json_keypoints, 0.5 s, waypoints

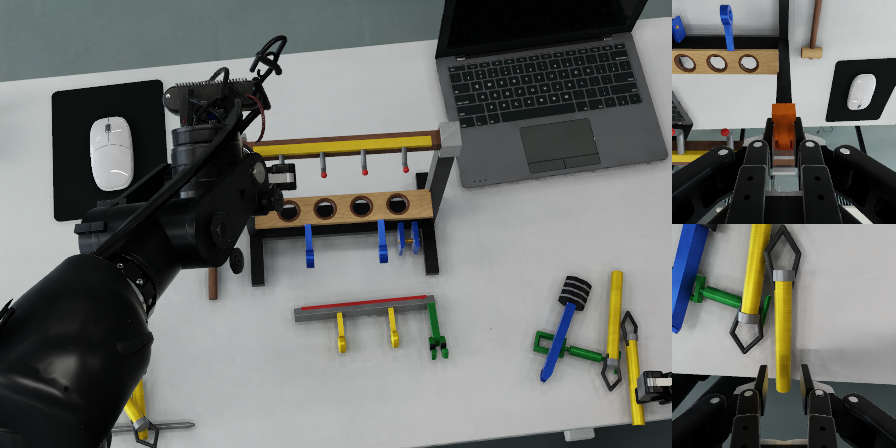R 236 -369 45, 2 27 -96, -9 -96 -27, 31. L 475 128 289, 34 0 -94, 2 100 0, 18. Camera 93 54 1212, 33 -3 -94, -9 -100 0
{"right": {"points": [233.2, -401.5, 160.5, 238.1, -344.6, 52.0, 233.6, -393.2, 38.2]}, "left": {"points": [433.8, 128.3, 401.8, 474.9, 146.8, 288.9, 474.3, 109.1, 288.8]}}

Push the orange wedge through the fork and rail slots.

{"right": {"points": [236.8, -392.6, 135.3, 242.3, -335.0, 27.0, 237.8, -385.0, 12.7]}, "left": {"points": [434.3, 128.3, 401.6, 475.4, 138.0, 288.9, 475.1, 118.0, 288.8]}}
